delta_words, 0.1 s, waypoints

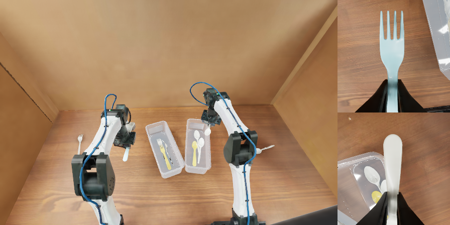R 243 751 566, 10 98 14, 92 -4 -39, 12. L -198 732 413, 4 100 3, 100 -4 -8, 13. Camera 891, 1 75 66, 100 -1 0

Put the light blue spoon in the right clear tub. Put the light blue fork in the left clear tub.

R left 53 down 1 near 36 tipnear 5 ccw 16 tipright 3 close 12 L right 93 down 9 away 50 tipnear 2 ccw 20 tipright 3 close 13
